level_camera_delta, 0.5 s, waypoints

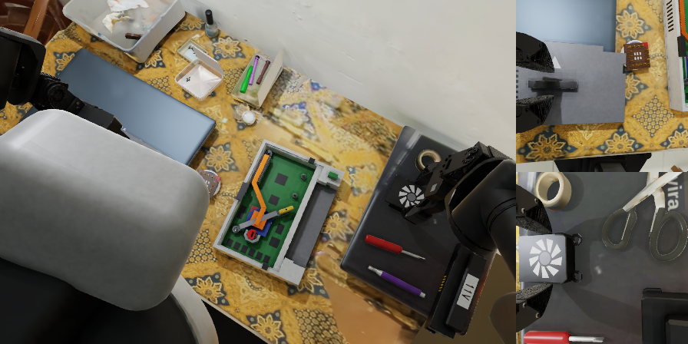R 314 915 255, -18 98 10, -47 0 -88, 64. L -285 904 332, 29 94 -17, -51 0 -86, 30. Camera 977, 0 95 32, 100 0 0

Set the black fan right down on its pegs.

R491479502500500500486 L500500500500500500499
